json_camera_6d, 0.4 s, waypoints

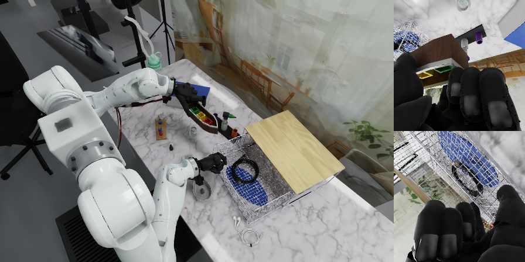R 108 168 965, 41 38 83, -80 58 14, 42, tips -6 -117 196, 14 -160 196, 11 -119 114, 15 -111 103, 21 -115 96. L -10 -99 967, 26 82 51, 79 -49 38, 57, tips -46 117 206, -36 184 204, -11 118 119, -7 114 105, 2 117 92. Camera 964, 0 -60 -80
{"right": {"position": [0.108, 0.168, 0.965], "rotation": [0.426, 0.722, -0.545, -0.804, 0.578, 0.138], "gripper": 0.042, "thumb": [-0.006, -0.117, 0.196], "index": [0.014, -0.160, 0.196], "middle": [0.011, -0.119, 0.114], "ring": [0.015, -0.111, 0.103], "little": [0.021, -0.115, 0.096]}, "left": {"position": [-0.010, -0.099, 0.967], "rotation": [-0.557, -0.304, 0.773, 0.788, -0.487, 0.376], "gripper": 0.057, "thumb": [-0.046, 0.117, 0.206], "index": [-0.036, 0.184, 0.204], "middle": [-0.011, 0.118, 0.119], "ring": [-0.007, 0.114, 0.105], "little": [0.002, 0.117, 0.092]}}

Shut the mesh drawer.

{"right": {"position": [0.107, 0.169, 0.967], "rotation": [0.427, 0.722, -0.545, -0.805, 0.578, 0.135], "gripper": 0.037, "thumb": [-0.006, -0.117, 0.196], "index": [0.014, -0.160, 0.196], "middle": [0.011, -0.119, 0.114], "ring": [0.015, -0.111, 0.103], "little": [0.021, -0.115, 0.096]}, "left": {"position": [-0.010, -0.098, 0.967], "rotation": [-0.557, -0.304, 0.773, 0.789, -0.486, 0.376], "gripper": 0.013, "thumb": [-0.047, 0.117, 0.206], "index": [-0.036, 0.184, 0.204], "middle": [-0.011, 0.118, 0.119], "ring": [-0.007, 0.114, 0.105], "little": [0.002, 0.117, 0.092]}}
